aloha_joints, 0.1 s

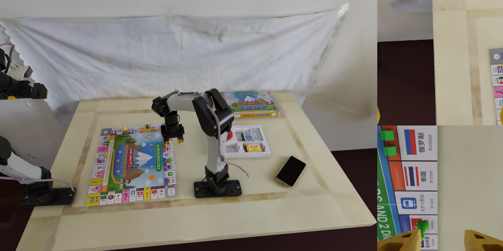R joints 40 96 67 -63 1 35, 218 -168 78, -3 -3 -100, 9 -100 3, 32. L joints 12 76 99 -83 7 11, 275 390 328, 52 0 -85, -1 -100 0, 94. Camera -437 -198 863, 70 -4 -72, -5 -100 1
[0.212, 1.319, 1.725, -1.444, 0.119, 0.197, 1.00, 0.694, 1.684, 1.164, -1.092, 0.010, 0.606, 0.34]

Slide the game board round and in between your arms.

[0.212, 1.319, 1.725, -1.444, 0.119, 0.197, 1.00, 0.714, 1.691, 1.210, -1.101, 0.003, 0.651, 0.33]
